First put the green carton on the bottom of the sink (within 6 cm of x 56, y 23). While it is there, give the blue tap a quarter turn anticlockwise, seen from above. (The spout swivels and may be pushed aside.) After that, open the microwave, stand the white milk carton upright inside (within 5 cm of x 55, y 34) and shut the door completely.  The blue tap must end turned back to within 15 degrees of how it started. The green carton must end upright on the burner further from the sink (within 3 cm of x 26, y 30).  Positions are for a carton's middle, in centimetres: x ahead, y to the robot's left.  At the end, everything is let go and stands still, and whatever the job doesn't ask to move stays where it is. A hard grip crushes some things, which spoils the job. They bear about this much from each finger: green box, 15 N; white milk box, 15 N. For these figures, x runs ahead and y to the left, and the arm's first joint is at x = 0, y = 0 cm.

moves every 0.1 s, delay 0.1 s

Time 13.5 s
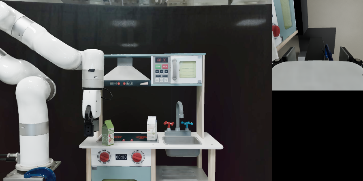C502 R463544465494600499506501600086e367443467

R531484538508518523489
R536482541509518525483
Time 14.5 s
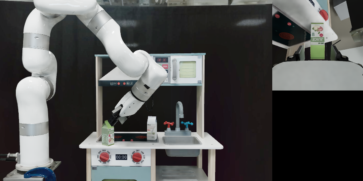C502 R480538498443570542559500581056e431431466

hold
R495508504
R489515508
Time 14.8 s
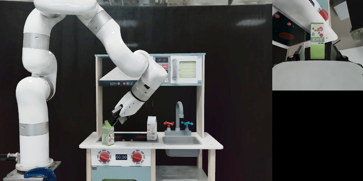C502 R480538498443571542559500580056e431431466

R480520512500499501495
R479522514500499500495
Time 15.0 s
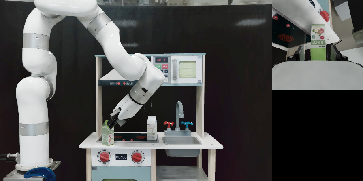C502 R478542500444571542560499580055e431431467

R479521513500499501493
R481519510500499501493
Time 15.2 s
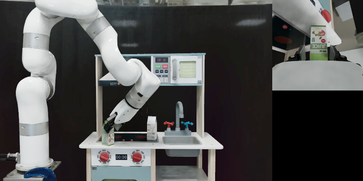C502 R473547503444571542559499580051e431431467

R489511505500499501493
R495503502500499501493
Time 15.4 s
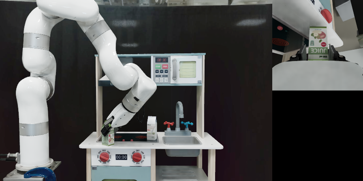C502 R471550504443571542559499581047e431431468

R500500501500500500493
R500500500500500500493
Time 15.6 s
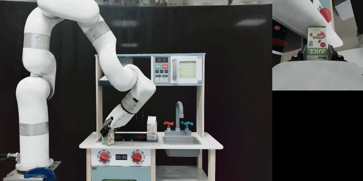C502 R470550505443570542559500581043e431431468

R500500500500500500493
R500500500500500500493
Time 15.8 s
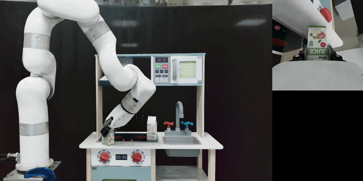C502 R470550505443570542559500581037e431431468

R500500500500500500493
R500500500500500500493
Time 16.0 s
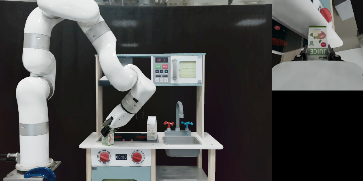C502 R471550505443570542559500581035e431431468

R500492500500500500493
R500485500500500500493
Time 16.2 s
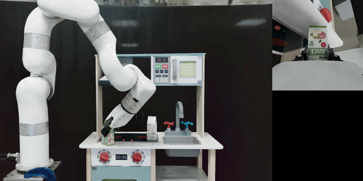C502 R470550505442570542559500581032e431431468

R501482500500500499493
R501482500500500499495
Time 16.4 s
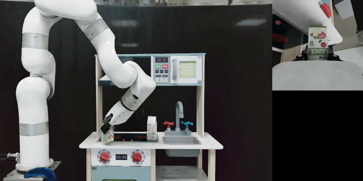C502 R470545505442570542559500581031e428430468

R502490500500500499495
R502497499500500499507
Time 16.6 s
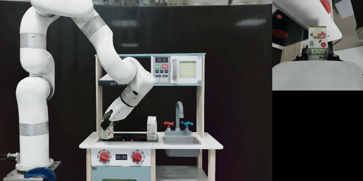C502 R470543505443570542559500581031e426430467

hold
hold
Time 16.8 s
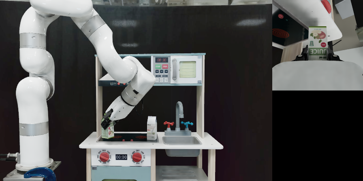C502 R471543505443571542559499581031e426430467

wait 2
R511500496
R523499493
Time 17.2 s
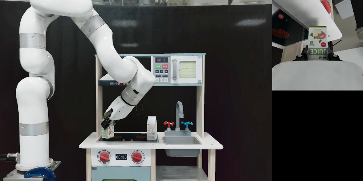C502 R472543504443571542559500581031e427430467

R543498488
R557497483
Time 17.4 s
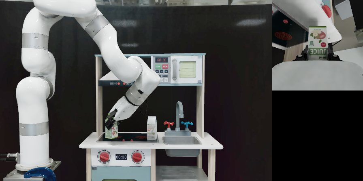C502 R477542502442570542559500581031e431431467

R566497488500506499500
R568497496500512499500
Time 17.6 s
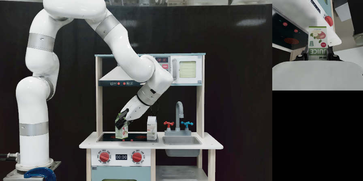C502 R489542499443570543560500580031e440434467

R564499509500521499500
R560500519500530499500
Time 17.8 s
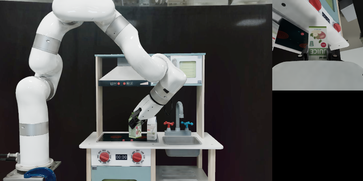C502 R503541500449570549570500572031e447437466

R552500524500531500500
R547500524500532500500
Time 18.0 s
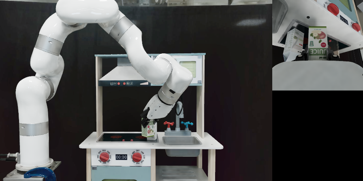C502 R516541504463571560585500553031e449439466

R545500526500532500500
R543501527500531500500
